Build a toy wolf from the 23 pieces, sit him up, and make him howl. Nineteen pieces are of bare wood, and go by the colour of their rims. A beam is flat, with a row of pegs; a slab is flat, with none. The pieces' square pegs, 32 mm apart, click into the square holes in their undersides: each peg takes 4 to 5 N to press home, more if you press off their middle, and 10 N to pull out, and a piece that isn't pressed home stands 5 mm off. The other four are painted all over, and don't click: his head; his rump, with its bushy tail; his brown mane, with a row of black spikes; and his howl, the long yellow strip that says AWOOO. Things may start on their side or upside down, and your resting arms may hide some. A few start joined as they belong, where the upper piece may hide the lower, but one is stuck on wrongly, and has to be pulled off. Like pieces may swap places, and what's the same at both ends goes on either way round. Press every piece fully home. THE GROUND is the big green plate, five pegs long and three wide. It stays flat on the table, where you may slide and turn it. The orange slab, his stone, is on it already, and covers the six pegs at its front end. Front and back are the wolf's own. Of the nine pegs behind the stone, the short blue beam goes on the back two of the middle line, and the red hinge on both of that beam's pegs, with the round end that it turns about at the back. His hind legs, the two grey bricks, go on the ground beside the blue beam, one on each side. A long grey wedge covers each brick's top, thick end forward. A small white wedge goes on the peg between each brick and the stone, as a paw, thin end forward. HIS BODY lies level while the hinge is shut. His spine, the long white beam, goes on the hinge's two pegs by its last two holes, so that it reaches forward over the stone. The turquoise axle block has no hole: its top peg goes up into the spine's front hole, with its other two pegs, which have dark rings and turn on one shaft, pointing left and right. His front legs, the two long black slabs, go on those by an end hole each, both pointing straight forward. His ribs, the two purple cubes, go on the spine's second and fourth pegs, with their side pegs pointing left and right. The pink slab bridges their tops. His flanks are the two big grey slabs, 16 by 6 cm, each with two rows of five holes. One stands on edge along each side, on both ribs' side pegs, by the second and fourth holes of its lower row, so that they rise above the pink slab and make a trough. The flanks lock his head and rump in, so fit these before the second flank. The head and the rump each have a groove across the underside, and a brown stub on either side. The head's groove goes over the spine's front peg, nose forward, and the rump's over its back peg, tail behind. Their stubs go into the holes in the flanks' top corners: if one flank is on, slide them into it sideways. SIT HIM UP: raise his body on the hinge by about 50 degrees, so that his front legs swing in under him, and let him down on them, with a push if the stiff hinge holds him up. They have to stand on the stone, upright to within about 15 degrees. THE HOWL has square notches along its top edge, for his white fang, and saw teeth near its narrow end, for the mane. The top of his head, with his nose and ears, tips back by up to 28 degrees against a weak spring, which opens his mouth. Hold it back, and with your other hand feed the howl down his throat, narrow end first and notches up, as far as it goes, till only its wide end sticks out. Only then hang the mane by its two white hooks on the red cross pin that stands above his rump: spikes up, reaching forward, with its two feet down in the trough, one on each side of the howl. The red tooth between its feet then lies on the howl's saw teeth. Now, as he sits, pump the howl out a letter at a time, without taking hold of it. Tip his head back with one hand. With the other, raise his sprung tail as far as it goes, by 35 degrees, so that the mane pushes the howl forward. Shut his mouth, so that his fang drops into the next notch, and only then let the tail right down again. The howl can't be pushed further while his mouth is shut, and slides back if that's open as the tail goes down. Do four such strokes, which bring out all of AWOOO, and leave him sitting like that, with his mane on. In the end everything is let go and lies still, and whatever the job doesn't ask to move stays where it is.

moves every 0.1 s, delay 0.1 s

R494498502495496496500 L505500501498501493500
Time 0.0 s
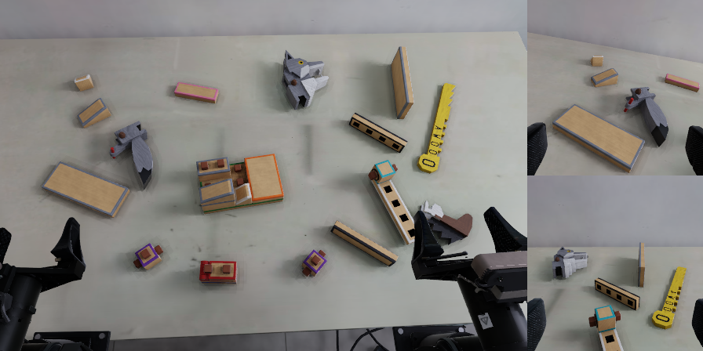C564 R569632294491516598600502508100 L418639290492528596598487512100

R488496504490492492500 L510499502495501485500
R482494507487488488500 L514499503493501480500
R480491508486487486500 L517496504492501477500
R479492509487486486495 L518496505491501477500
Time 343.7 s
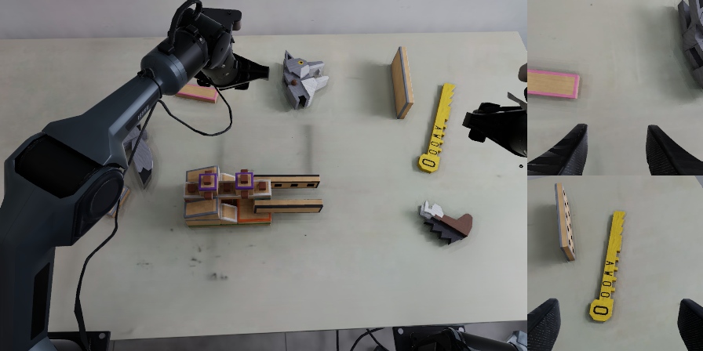C564 R593626330516572567597501476080 L483652371509590543599496488043

L476515539505503501500
L476515537505503501500
L474516536505502501500
L474516534505502501500
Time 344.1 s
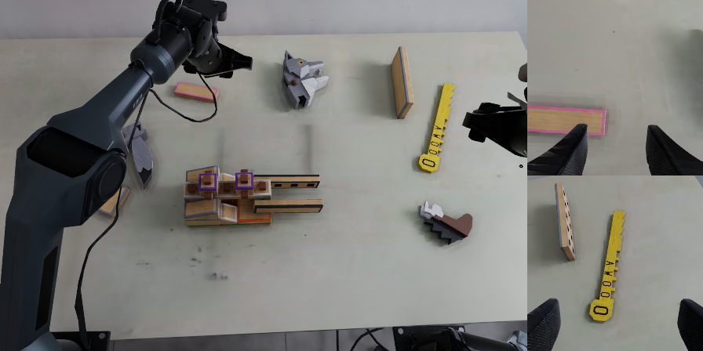C564 R593626330516572567597501476080 L474657383509588546599498483043

L476515530505502501500
L481512524504502501500
L487513518503501500500
L492515514
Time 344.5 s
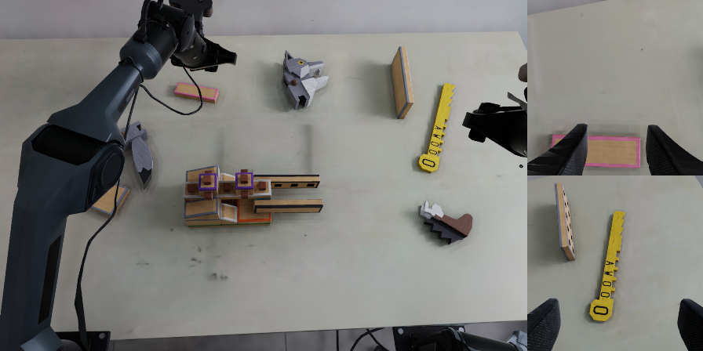C564 R593626330516572567597501476080 L468661390509587548598500481043

L494516511
L494515510503500499500
L494513510
L493513509
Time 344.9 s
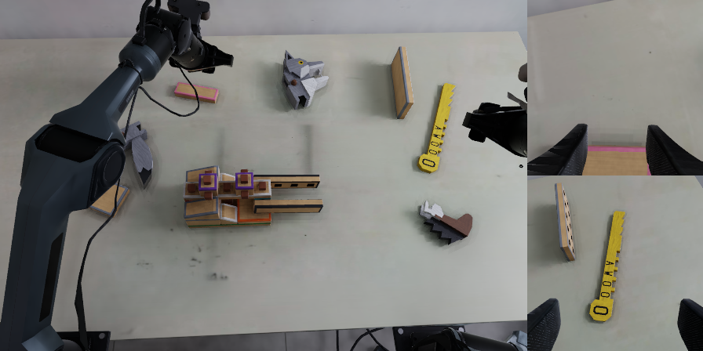C564 R593626330516572567597501476080 L467664393510586550598500480043

L493514507
L493515507
L494515506501500500500
L495513505
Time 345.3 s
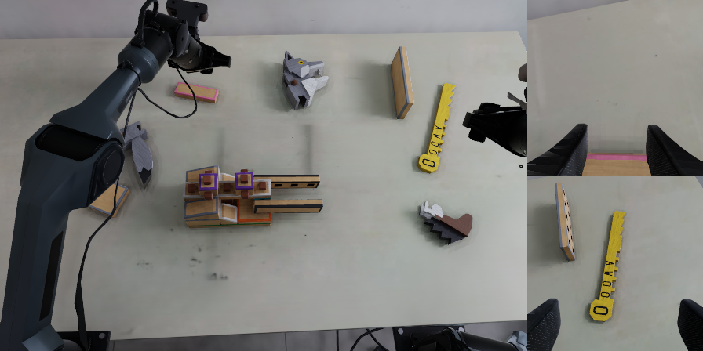C564 R593626330516572567597501476080 L466666394510586550598500480043

L496509505
L497507504
L497507504
L497507504
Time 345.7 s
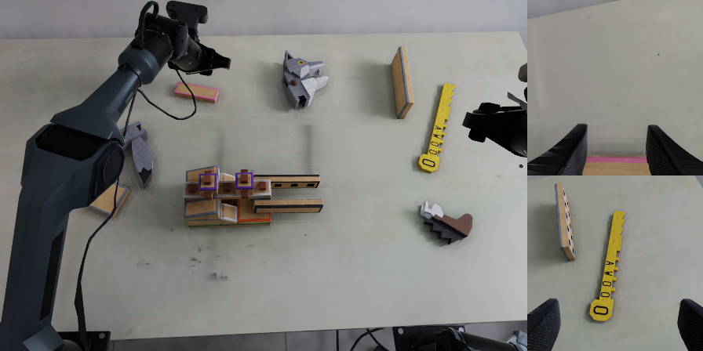C564 R593626330516572567597501476080 L465667394510586550598501480043

L497507504
L497506504
L497505504
L497505504
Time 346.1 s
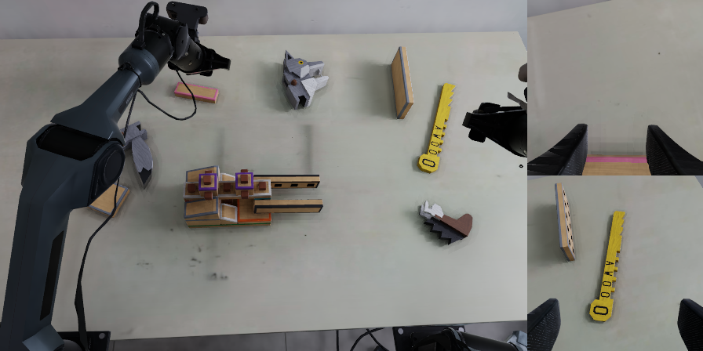C564 R593626330516572567597501476080 L465668394510586550598501480043

L497504503
L498503502
L499502501
hold
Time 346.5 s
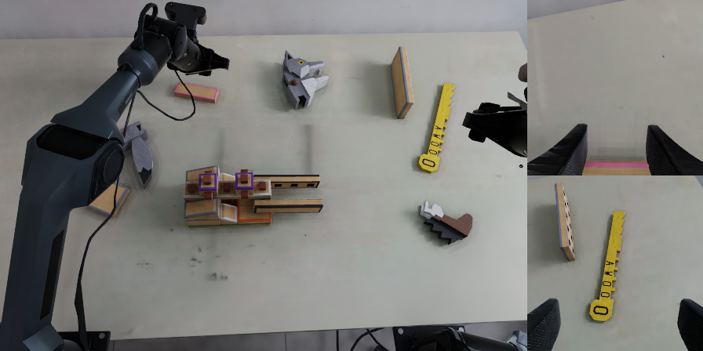C564 R593626330516572567597501476080 L465669395510585551598500480043

L500502499
L500503499
L500502500
hold
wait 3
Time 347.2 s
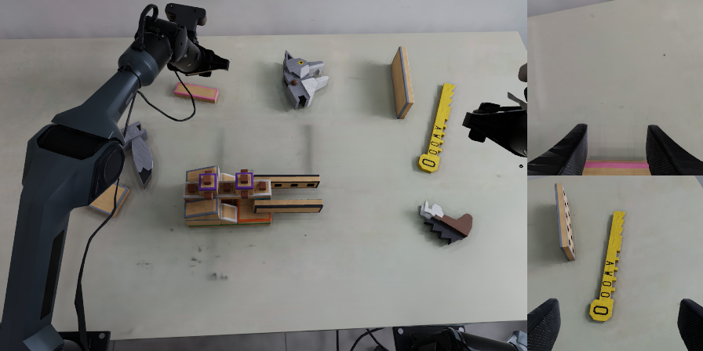C564 R593626330516572567597501476080 L465669395510585551598500480043

hold
L500508500
L500517500
L499522500
L499526499
L499523499499500501500
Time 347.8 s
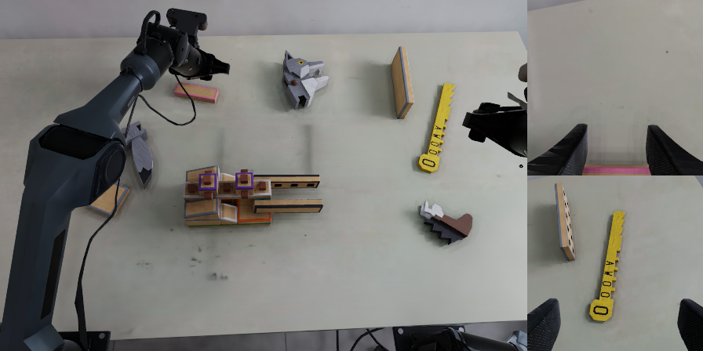C564 R593626330516572567597501476080 L465673395510585551598500480043

L499519500
L500512491499501501500
L501506482500503501500
L503502476501505501500
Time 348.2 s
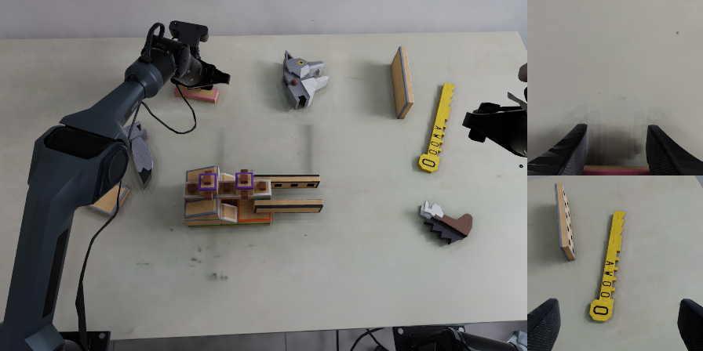C564 R593626330516572567597501476080 L464680392510586550598500480043

L505498474501507501500
L507499472500509501500
L509500471499510501500
L509502470499510501500
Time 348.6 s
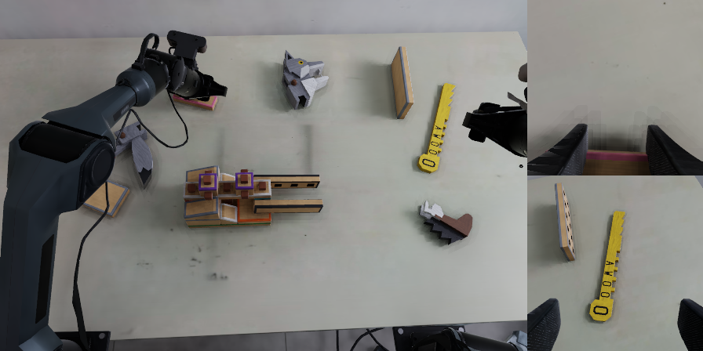C564 R593626330516572567597501476080 L464679385514585550596501472043

L509503468499510501500
L509504468499509501500
L509505467498509501500
L509506470498508501500
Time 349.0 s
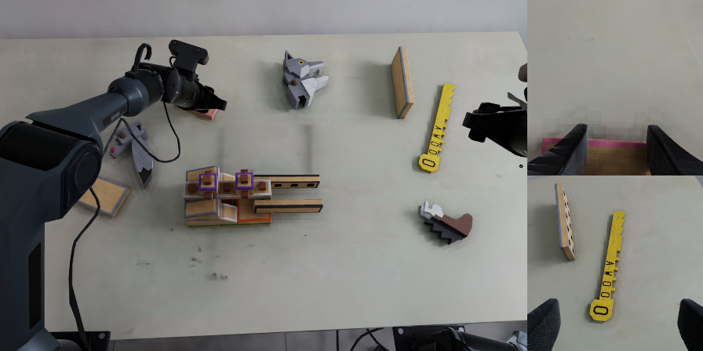C564 R593626330516572567597501476080 L466678378518585550593501465043

L508507473497508501500
L506507480497505501500
L504507485497504501500
L504507488497502501500
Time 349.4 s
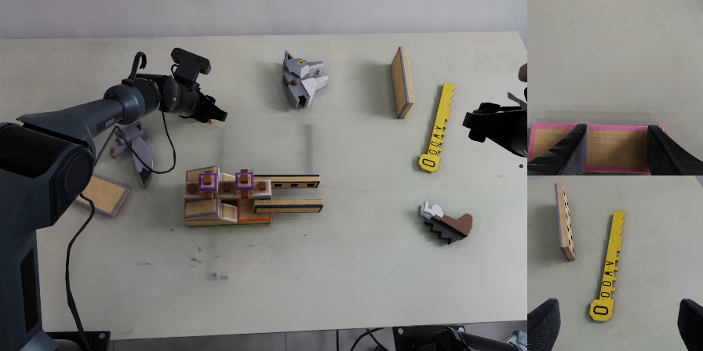C564 R593626330516572567597501476080 L467678374521584550591501459043

L503506489497502502500
L503498489497502501500
L503489489497502502500
L502481490497502501500
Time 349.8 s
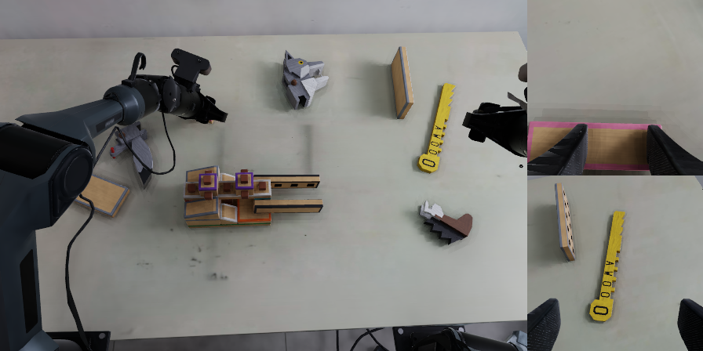C564 R593626330516572567597501476080 L468678372521585548591501459043

L500474493
L500479496
L500486498
L500492498
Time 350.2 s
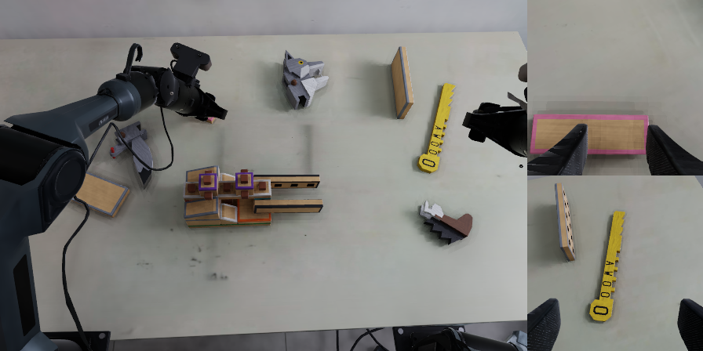C564 R593626330516572567597501476080 L468673371522586547590500457043

L500494497
L500494498
L501494498
L501494498
L500494498
L500494498
L500494498
L500494498
L501494498
L501494498
L500494498
L500494498
L500494498
L500494498
L500494498
L501494498
L501494498
L501494498
L500494498
L500494498
L500494498
L500494498
R491502510499495500500 L498479496501499501500
R483503520497490500500 L495466494
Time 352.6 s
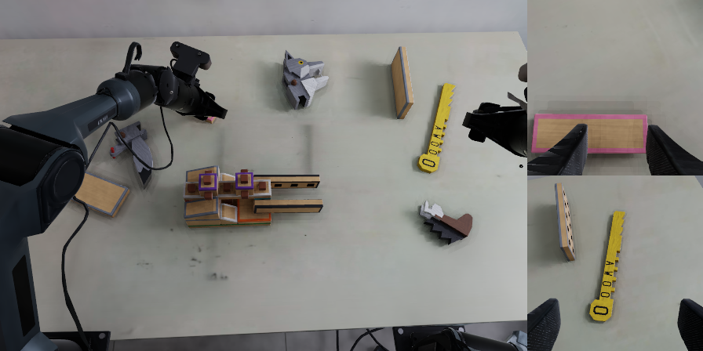C564 R593626330516572567597500476080 L468671371522586547591500458043

R477504525497486500500 L493459492501498500500
R472504527497484500500 L488459487502498500500
R470506526496483500500 L483462483502496499500
R469507525496483500500 L479466480502496499500
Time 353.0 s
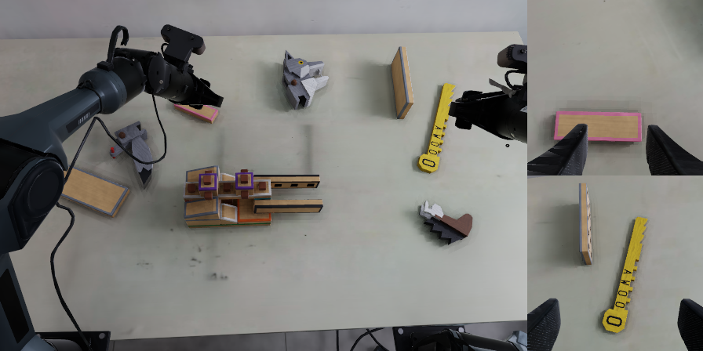C564 R587627338507574567599500489080 L466658369521584550591501459043

R468508524496483500490 L477470477501495500500
R466509523496483500490 L476471475502495500500
R466509522497484500494 L477473475502495500500
R464510522497483500491 L476474473502495500500
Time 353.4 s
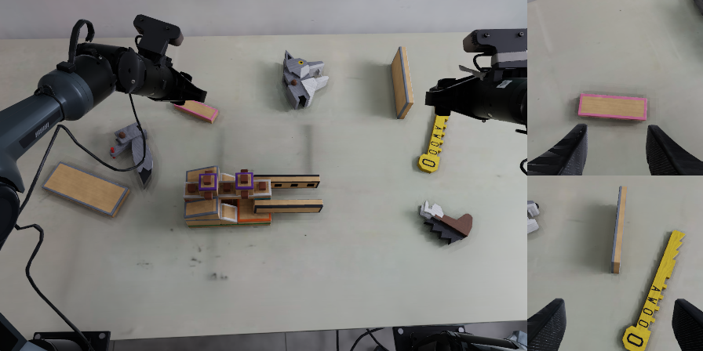C564 R578630347496576565600499507072 L459647362520582554593501464043

R463510522498483500491 L476475472502495499500
R463510521498483500495 L477477471502495499500
R461510520498483501491 L477479469502494499500
R459511519499483501492 L477481467502494500500
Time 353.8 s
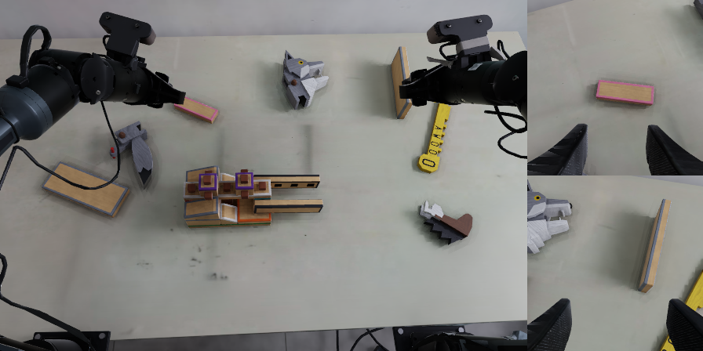C564 R567634356484577562597499526061 L451636353518579559595501470043

R459511518499483501500 L477483466502494500500
R458511517499483501495 L476485465503494500500
R457511516500483501495 L476487464503494499500
R457511515500484501500 L477488464503494499500
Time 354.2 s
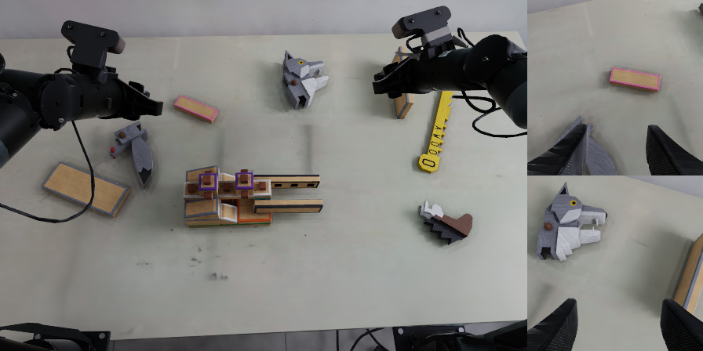C564 R557637362474577558592500540055 L445630343515577563597501476043

R456511513500484501500 L478490464503494499500
R455512512500484501500 L478492462504494499500
R455511510500485502500 L478495462503494500500
R454512508500485502500 L485498475502496500500
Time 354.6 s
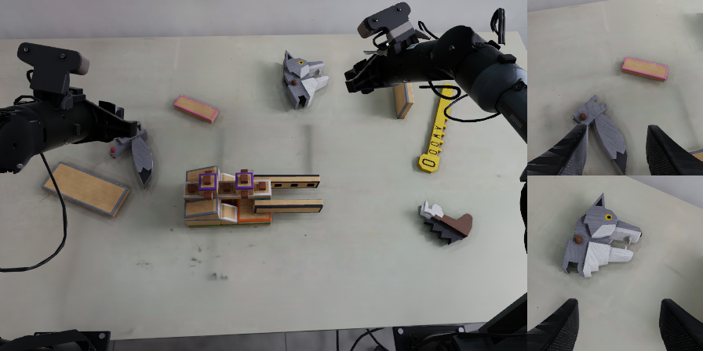C564 R544641368465576554584500554054 L438626332512573567598500482043

R453512507500486502500 L492500488
R454512506501486502500 L497503495
R454512504501487502500 L498504497
R453512502501487501500 L498503497
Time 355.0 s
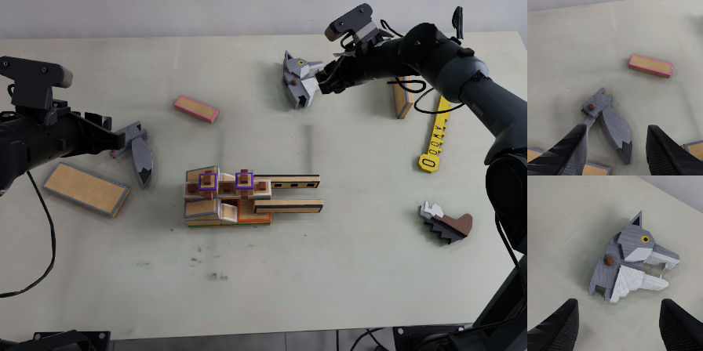C564 R531646372457575550576501565054 L436625328510572569599501484043

R454511502501488501500 L498503497
R453511500501488502500 L498503497
R453511499500489502500 L498503497
R454511498500489502500 L498503497
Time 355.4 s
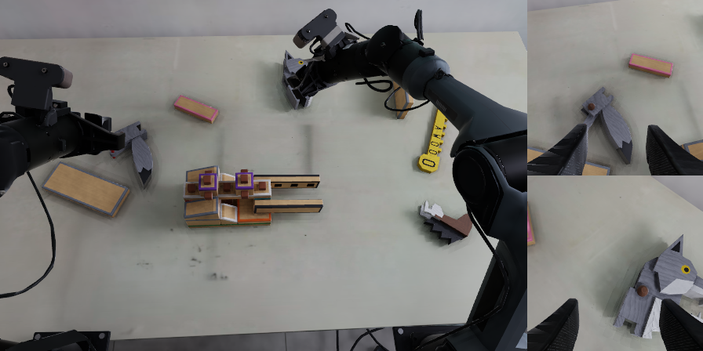C564 R517651374450574545567500574054 L436625328510572569599501485043

R453512495500489502500 L498503497
R453512493500489502500 L499502498
R453512491500490502500
R453512490500490501500
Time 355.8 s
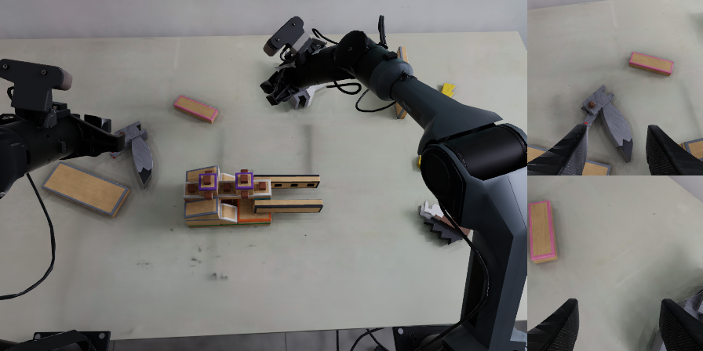C564 R504656374445573541560500580054 L435625327510572569599501485043

R454513489501490501500
R455513490501490502500
R456513489501490502500
R457513489501491502500
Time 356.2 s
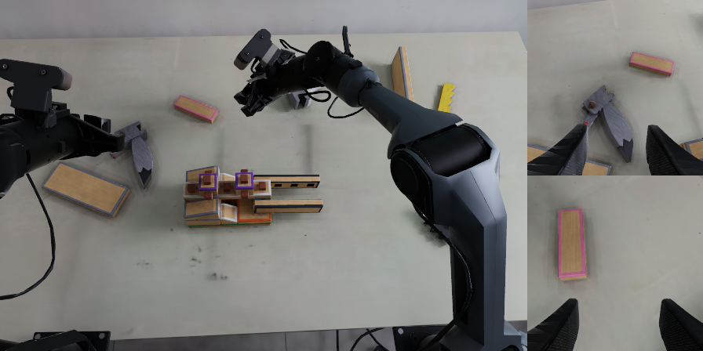C564 R490662372441573535551500586054 L435625327510572569599501485043

R460512488501492502500
R470507490500494501500
R475507495500496501500
R479506499
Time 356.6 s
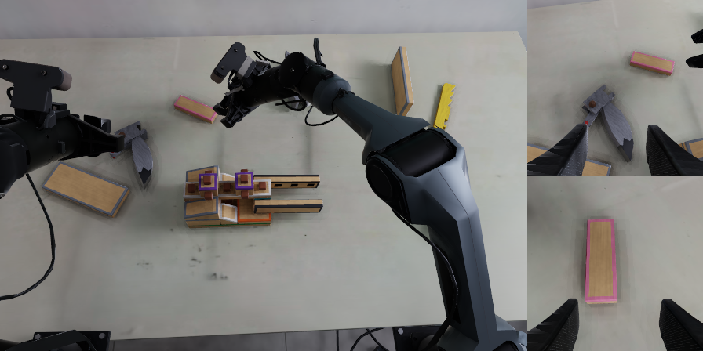C564 R479667370437572531545500589054 L435625327510572569599501485043

R482508499500498501500
R484508498
R486506497
R487504498
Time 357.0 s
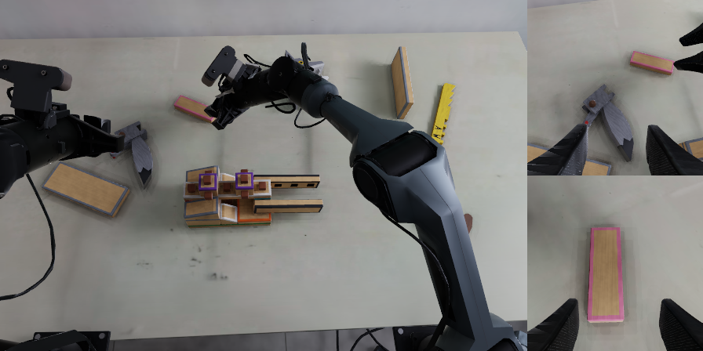C564 R475670370437571530544501590054 L435626327510572569599501485043

R488503498500498501500
R488503498
R488503497
R489502496
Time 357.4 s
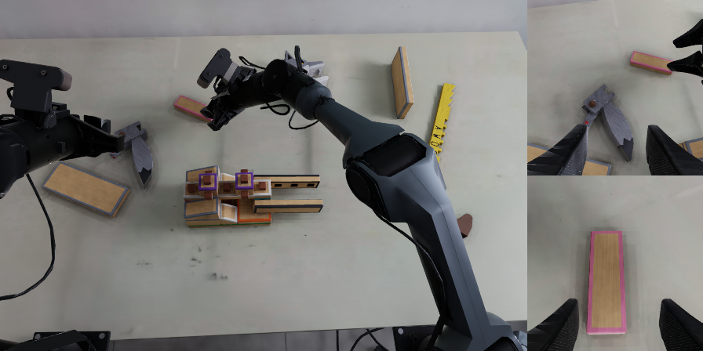C564 R472673371436571531544500590054 L435626327510572569599501485043

R491500495
R494498495
R495498496
R495497496
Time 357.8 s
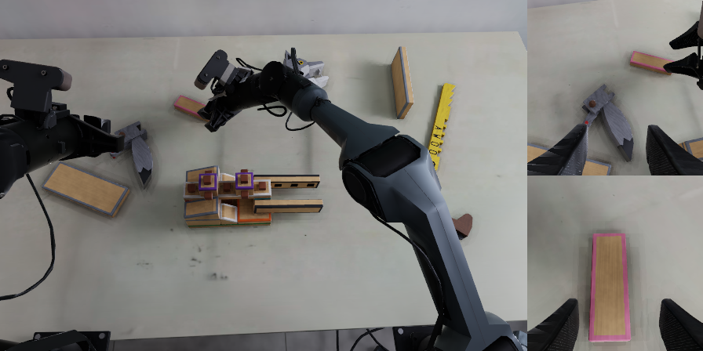C564 R471673371436571530544501590054 L435626327510572569599501485043

R495497495
R495498495
R496498495
R495498495
R495498495
R496498495
R495498495
R495498495
R495498495
R496498494
R496498494
R496498495
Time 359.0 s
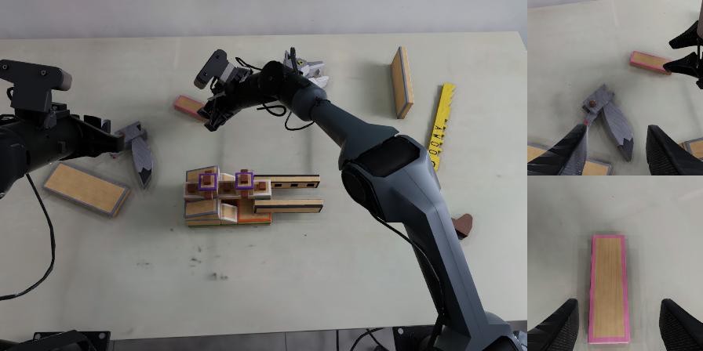C564 R471673372436571531544500590054 L435626327510572569599501485043

R497498495
R497498495
R497498495
R497498496
R497499495
R497499496
R498498496
R498498497
R498499497
R493504498
R488508499500498500500
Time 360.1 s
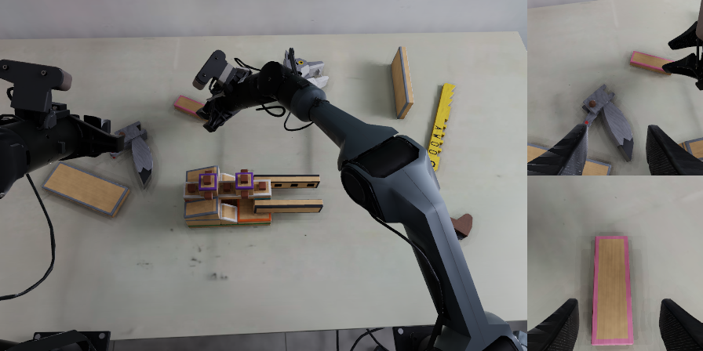C564 R470673371436570530543500590054 L435626327510572569599501485043

R486511499
R489510498
R491508499
R492506500
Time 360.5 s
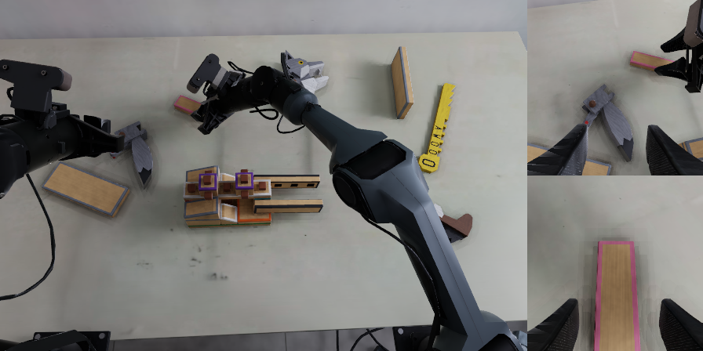C564 R467676372436570530542500591054 L435626327510572569599501485043

R492505500
R493505499
R493505499
R493505499
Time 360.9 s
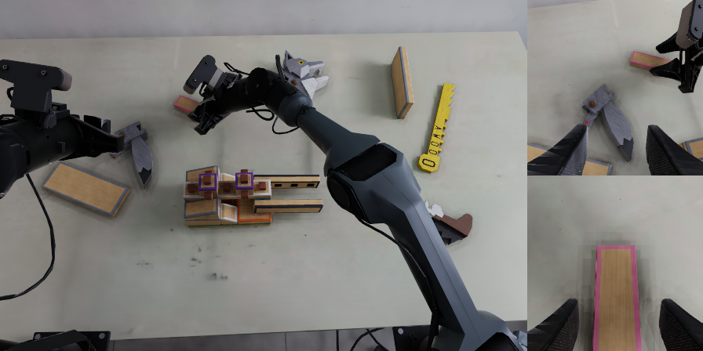C564 R465679373436570530542500591054 L435626327510572569599501485043

R494505499
R496503499
R497502498
R498500497499499500460
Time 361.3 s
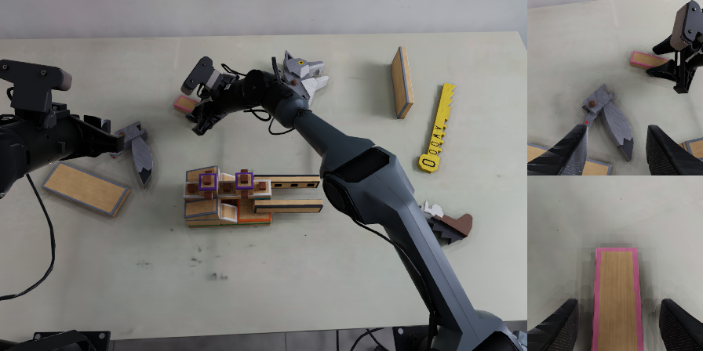C564 R464680373436570530542500591054 L435626327510572569599501485043

R498500497499499500460
R498500497499499500460
R498500497500499500470
R498500497500499500470
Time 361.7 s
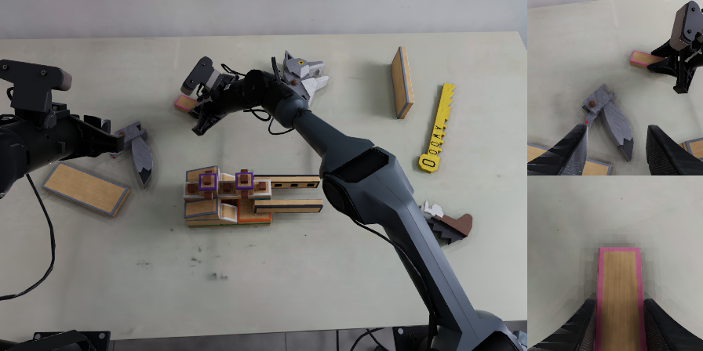C564 R464680373436570530542500591031 L435626327510572569599501485043

R498500498499499500470
R498500497
R498500497
R499500497
R499500497
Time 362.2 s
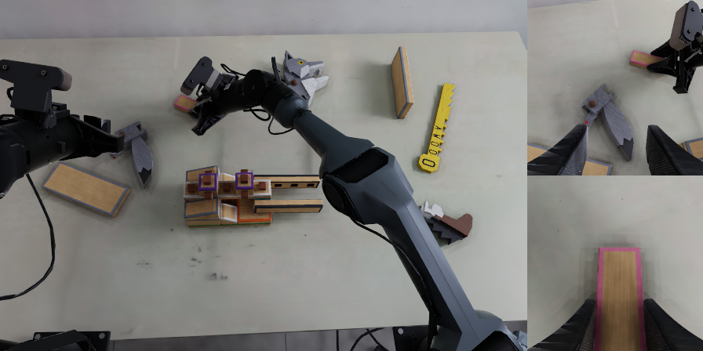C564 R464680373435570530542500591031 L435626327510572569599501485043

R499500498
R499500497
R499500497
R499500497
R499500497
R499500498
R499500498
R499500498
R499500498
R499500498
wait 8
R500478497
R500456496500499500490
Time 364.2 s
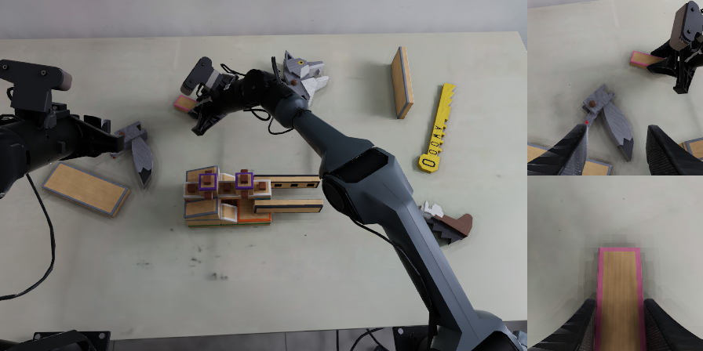C564 R463680373435571529542501591031 L435626327510572569599501485043

R504444484501495499490
R509439474502491498490
R514446464502488498490
R517457457501486498490
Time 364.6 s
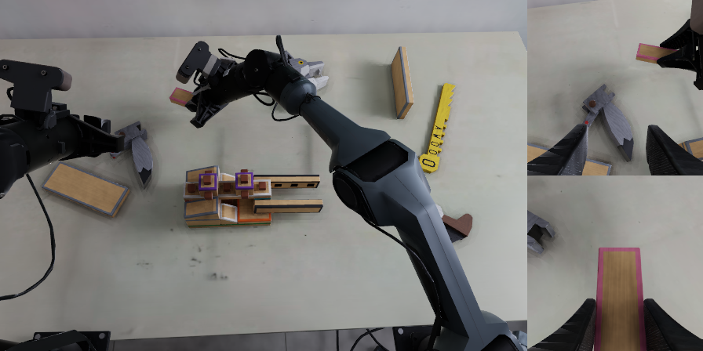C564 R466662365435573523534501594031 L435626327510572569599501485043

R517468457501487499490
R516474461501489500490
R515478467501491500490
R515481467501492500490
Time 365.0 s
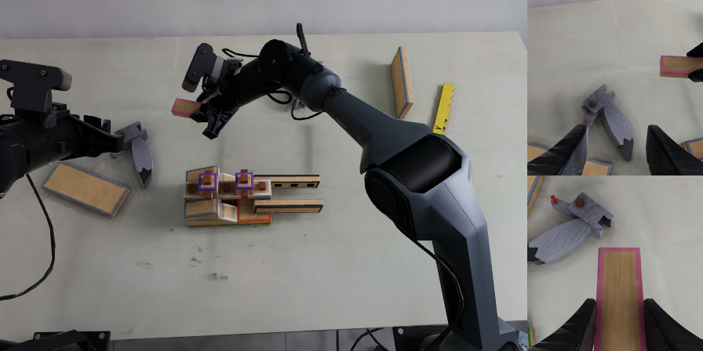C564 R470653352434574514522501598031 L435626327510572569599501485043

R516481466501492501490
R515483467501492501490
R515484465501492502490
R516485464500492502490
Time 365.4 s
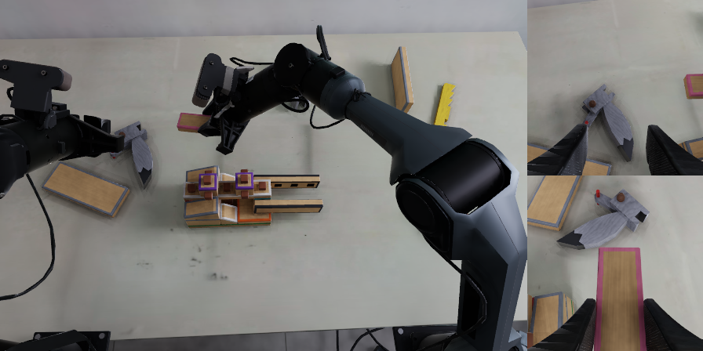C564 R476647339433574507511501599031 L435626327510572569599501485043

R515487465500492502490
R515489466500493502490
R515490468501494502490
R514492471501494502490
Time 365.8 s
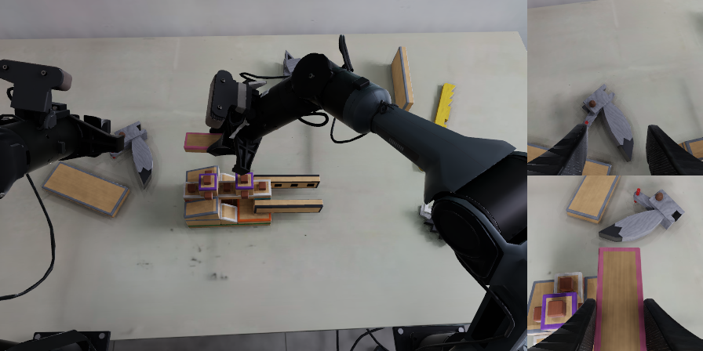C564 R480644328432573501504501600031 L435626327510572569599501485043

R511493476501495502490
R508500483501497502490
R506506489500498502490
R504508493
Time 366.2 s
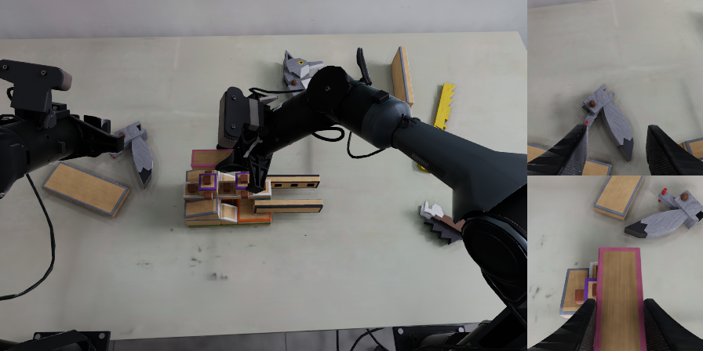C564 R483643320431572497498501600031 L435626327510572569599501485043

R503507496
R503506499502500502490
R503505499502500502490
R503505500502501502490
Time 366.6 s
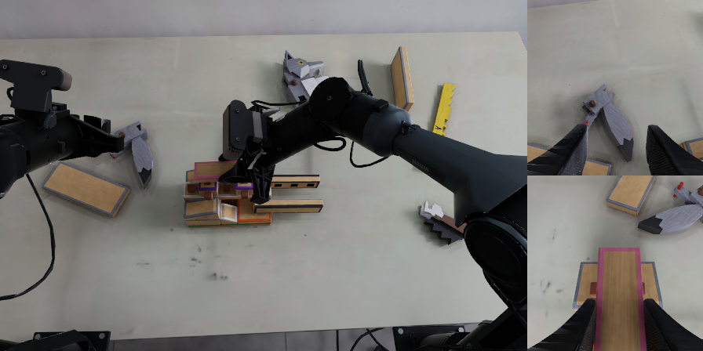C564 R484646317431572494495503600031 L435626327510572569599501485043

R503505501
R503503502
R502501503
R502499504
